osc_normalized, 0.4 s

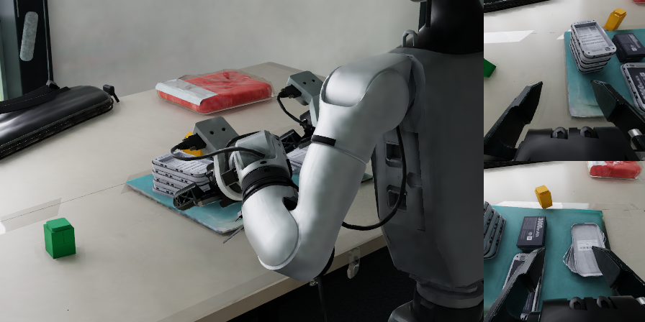R 337 -70 53, 80 7 -59, 8 -100 0, 72. L 276 161 50, 83 0 -55, 0 -100 1, 74. Camera -626 849 550, 71 -60 -37, -65 -76 0

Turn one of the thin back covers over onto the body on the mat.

[0.082, -0.114, -0.003, -0.005, 0.005, 0.030, -0.76, 0.000, 0.000, 0.000, 0.000, 0.000, 0.000, -0.83]
